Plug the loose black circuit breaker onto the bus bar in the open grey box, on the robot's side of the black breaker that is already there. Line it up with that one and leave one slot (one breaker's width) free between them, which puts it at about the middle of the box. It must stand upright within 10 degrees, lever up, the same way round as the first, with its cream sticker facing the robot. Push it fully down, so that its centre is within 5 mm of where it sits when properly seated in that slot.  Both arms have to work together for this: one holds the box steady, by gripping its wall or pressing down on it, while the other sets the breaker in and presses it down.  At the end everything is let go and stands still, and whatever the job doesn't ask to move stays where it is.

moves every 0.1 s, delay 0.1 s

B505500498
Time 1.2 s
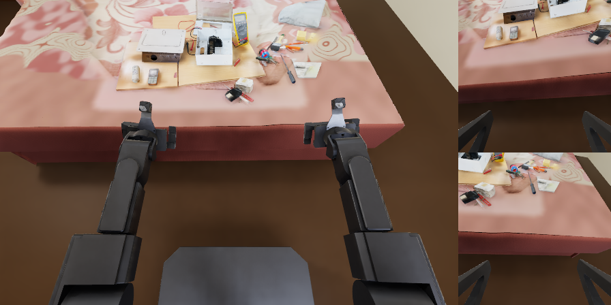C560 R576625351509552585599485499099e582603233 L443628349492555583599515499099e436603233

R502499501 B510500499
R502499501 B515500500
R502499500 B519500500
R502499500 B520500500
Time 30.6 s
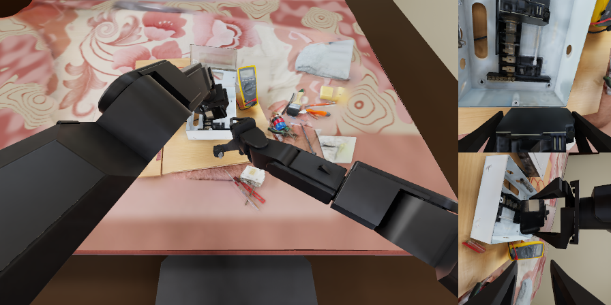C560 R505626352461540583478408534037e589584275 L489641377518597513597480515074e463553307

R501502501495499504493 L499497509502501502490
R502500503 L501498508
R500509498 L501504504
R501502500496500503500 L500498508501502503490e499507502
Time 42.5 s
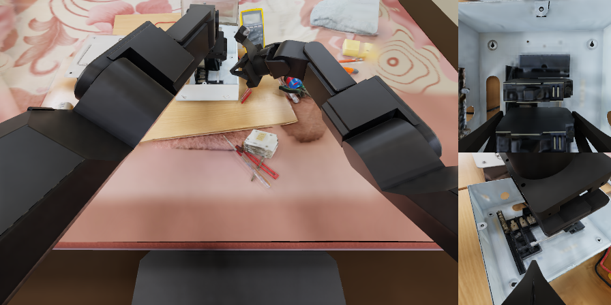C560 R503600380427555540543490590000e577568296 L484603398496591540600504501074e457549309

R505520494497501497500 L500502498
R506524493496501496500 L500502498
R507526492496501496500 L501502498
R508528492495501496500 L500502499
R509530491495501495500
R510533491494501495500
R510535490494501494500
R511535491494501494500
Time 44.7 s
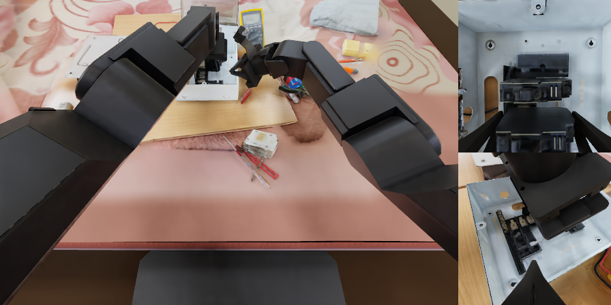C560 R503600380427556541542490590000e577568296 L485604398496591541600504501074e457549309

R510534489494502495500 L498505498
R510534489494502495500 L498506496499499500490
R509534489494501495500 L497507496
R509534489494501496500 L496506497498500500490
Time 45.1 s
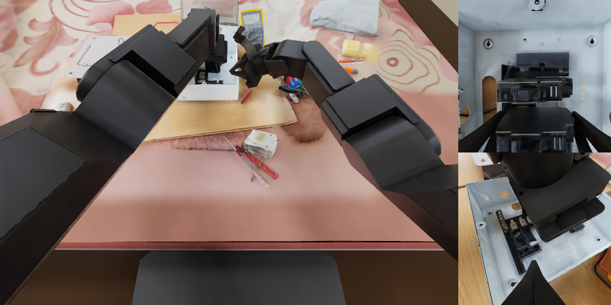C560 R503600380428556541542490590000e577568296 L485606398496591541600504501074e457549308

R510534489494501496500 L496508496
R510534489494501495500 L496508496
R510534489494501495500 L495508497
R510534489494501495500 L496508496
R510534490494502495500 L496508496
R510534490494502495500 L496508496e499499500
R510534489494501495500 L496508496
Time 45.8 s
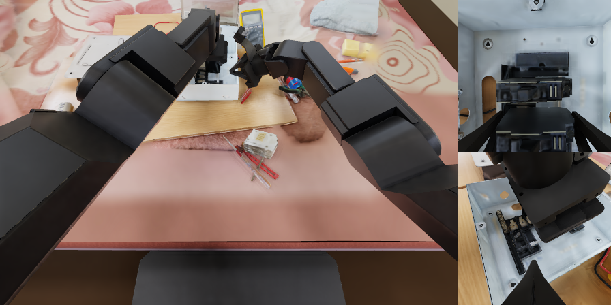C560 R503600380427555541542490590000e577568296 L485606398497591541600503501074e457549308

R510534489494501495500 L495507496498500502490
R510534489494501495500 L494507497
R510534489494501495500 L493507497
R510534489494501495500 L492507497
R510534489494502495500 L493507497
R510534490494502495500 L493507497
R510534489494501495500 L492507497
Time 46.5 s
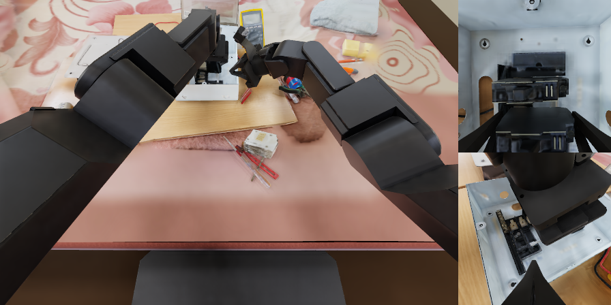C560 R503600380428556541542490590000e577568296 L486606398497591541600503500074e457549309

R510534489494501495500 L492507497
R510534489494501496500 L491507497
R510534489494501496500 L490507497
R510534489494501495500 L489507497
R510534489494502495500 L488507497
R510534489494502495500 L487507497
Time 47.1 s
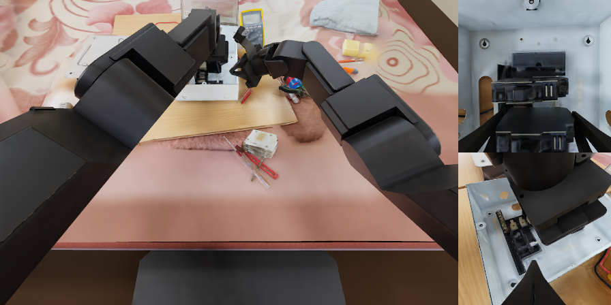C560 R503600380427555541543490590000e577568296 L486606398497591540600503499074e457548309

R509534488494501495500 L488507497
R509534488494501496500 L489507497
R509534488494501496500 L489508497
R509534488494501495500 L489507497
R509534489494501495500 L489507497
R509534489494501496500 L489507497
R510534489494501495500 L489508497
R511534489494501495500 L489507497
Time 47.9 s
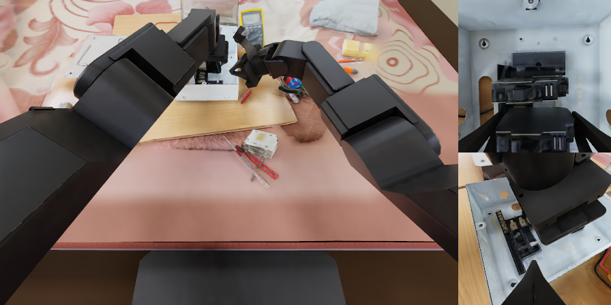C560 R503600380427555541543490590000e577568296 L486606398497592540600503499074e457548309

R510534489494501495500 L490505498
R510534489494502495500 L491502500
R510534489494501495500 L492499501
R509534488494501495500 L494497502
R510534489494501496500 L498496502
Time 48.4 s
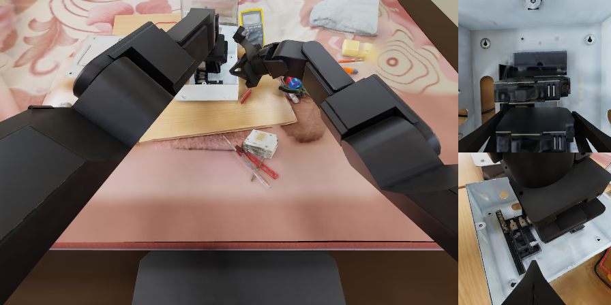C560 R503600380428556541543490590000e577568296 L484606398496592539600504500074e457548309

R510534489494501496500 L502494502
R510534490494502495500 L502495502
R509534489494501495500 L502497501
R510534488494501495500 L502496502
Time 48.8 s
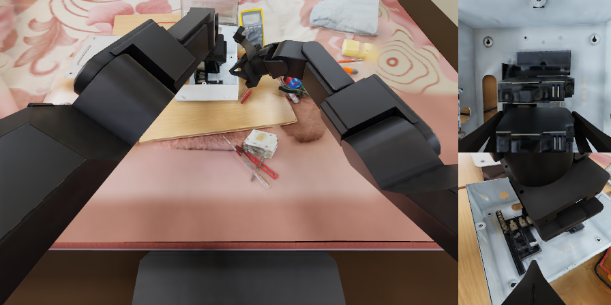C560 R503600380427555541543490590000e577568296 L484606398496592538600504500074e457547309

R511534489494501495500 L502496502
R510534489494501495500 L502496502
R509534489494502495500 L502496502
R510534489494501495500 L502496502
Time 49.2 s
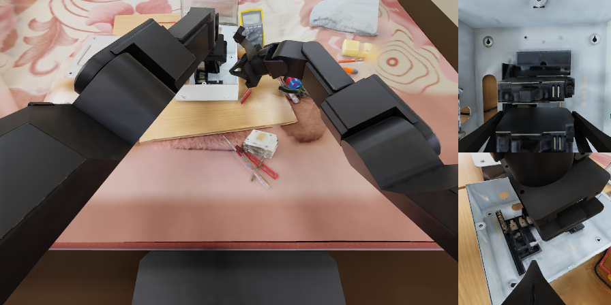C560 R503600380427555541543490590000e577568296 L484606398496592538600504501074e458547309

R510534488494501495500 L501497501
R510534489494501495500 L501497501
R509534488494501495500 L502497501
R510534489494501495500 L502497501
R509534489494501495500 L502497501
R510534489494502495500 L501497501
R510534489494501495500 L501498501
R510534488494501495500
R510534489494501496500
R509534489494501496500 L501498501
R509534489494502495500
R510534489494501495500
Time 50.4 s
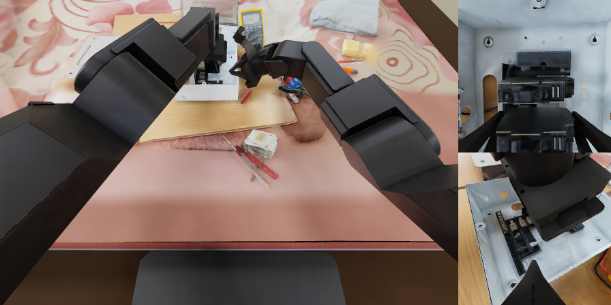C560 R503600380427555541543490590000e577568296 L484606398495592538600505501074e458547310

R510534488494501495500 L501498500
R510534489494501495500 L501498500
R509534489494501496500
R510533490494502495500
R511535489494501495500 L499501500
R511535487494501495500 L499502500
R511536488494501495500 L499504499
R510537487494501496500 L498505498
R511538487494501496500 L499506498
R511539486494501495500 L497508497
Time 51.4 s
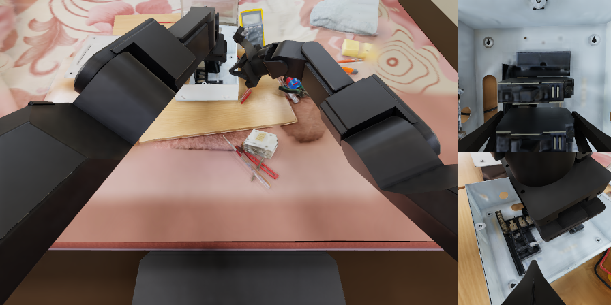C560 R502600380427555541543490590000e577568296 L484606398496592538600505501074e458547310

R512540486493501495500 L497509496
R512541485493501495500 L496509496
R513541485493502495500 L498508496
R513541485493502495500 L498508496
R512541484493501495500 L498508497
R512540484493501495500 L497508497
R512541485493501495500 L497508496
R512541485493501495500 L497508496
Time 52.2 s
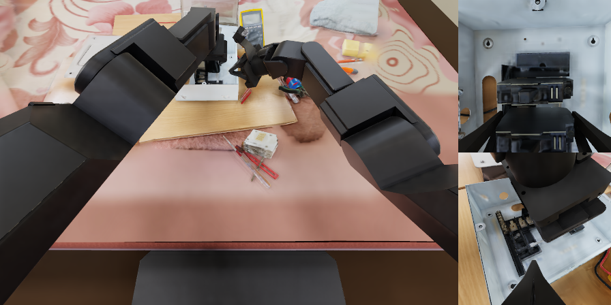C560 R502600380427555541543490590000e577568296 L484606398496592539600504501074e458547309

R512540485493501495500 L498507497
R513541485493501495500 L497507497
R513541485493502495500 L497507497
R513541485493502495500 L498505497
R512540484493501495500 L499505497
R512541484493501495500 L497508496
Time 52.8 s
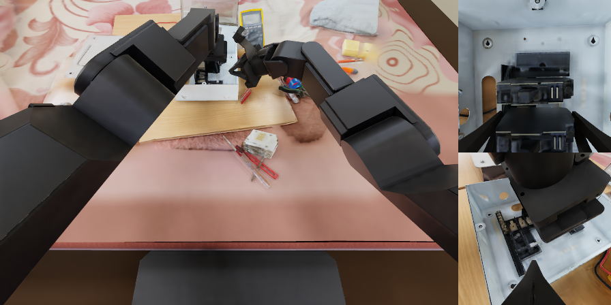C560 R502600380427555541543490590000e577568296 L484606398496592539600504500074e457548309

R513541484493501495500 L497511495
R513542484493501495500 L495514494
R513543484493502495500 L494518492
R513543484493501495500 L492522490
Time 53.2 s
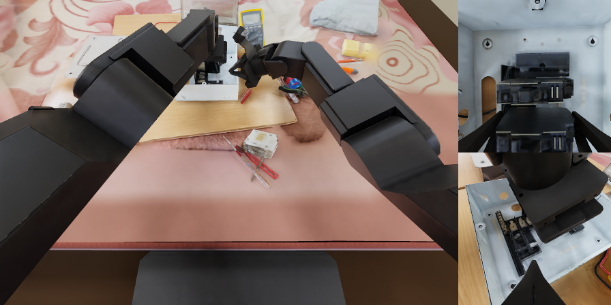C560 R502600380427555541543490590000e577568296 L484606398497591541600504500074e456549309

R513544483493501495500 L491525489497499501490
R514544484493501494500 L490528487497499501490
R514544483493501494500 L489530486496499501490
R514544483493501494500 L488531485495499502490
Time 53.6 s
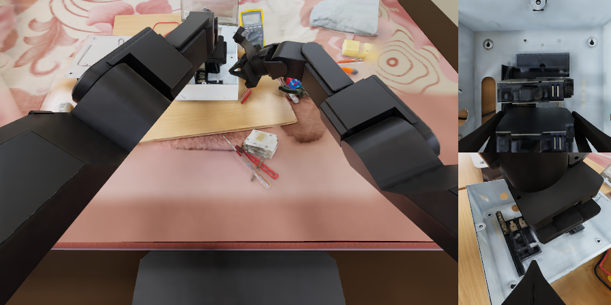C560 R502600380427555541543489590000e577568296 L485606398498590544600503499074e455550308

R514545483493501495500 L486533484494498502490
R514545483493501495500 L486536483494498502490
R515545483492501494500 L485538482494498502490
R515545483492501494500 L485537482493498502490
